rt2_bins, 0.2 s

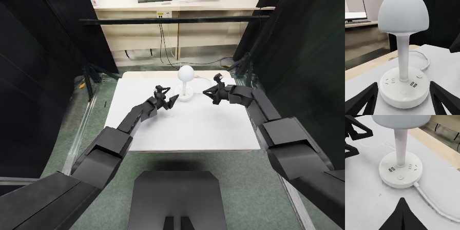R 643 -146 96, 49 72 -48, 82 -57 0, 0. L 650 26 90, 68 -73 -2, -73 -68 0, 66. Base. Camera 216 26 585, 51 0 -86, 0 -100 0

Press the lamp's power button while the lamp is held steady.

1 128 128 128 128 128 128 255 128 128 128 128 128 128 85 128 128 128
